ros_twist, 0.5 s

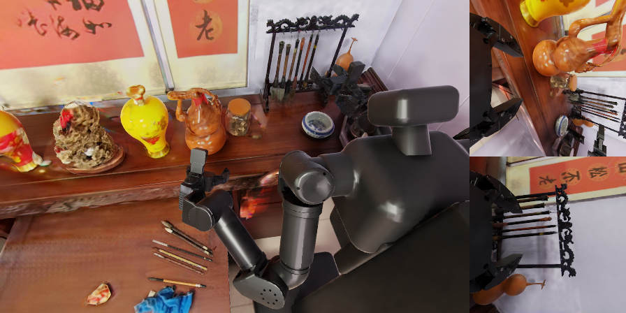R 622 -56 518, 98 18 -1, 18 -98 -9, 103. L 271 442 351, 76 -31 -57, -36 -93 2, 103. Camera -285 424 1173, 58 -7 -81, -12 -99 0

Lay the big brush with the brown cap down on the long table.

right_twist: {linear: {x: 0.040, y: 0.184, z: -0.018}, angular: {x: -0.04, y: -0.28, z: -0.07}}
right_gripper: {position: 0.103}
left_twist: {linear: {x: 0.000, y: 0.000, z: 0.000}, angular: {x: 0.00, y: 0.00, z: 0.00}}
left_gripper: {position: 0.103}
